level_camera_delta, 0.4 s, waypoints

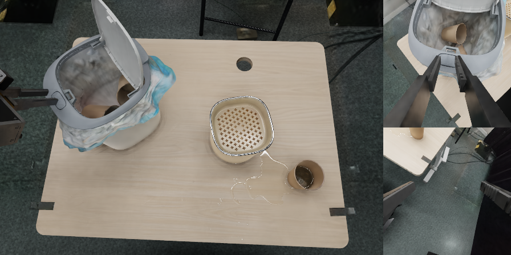R 458 507 -134, 2 81 59, 84 -33 43, 92. L -282 455 209, 38 83 41, 74 0 -68, 21. Camera 737, -2 95 31, 100 2 0

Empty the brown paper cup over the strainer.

L494477495501500500557
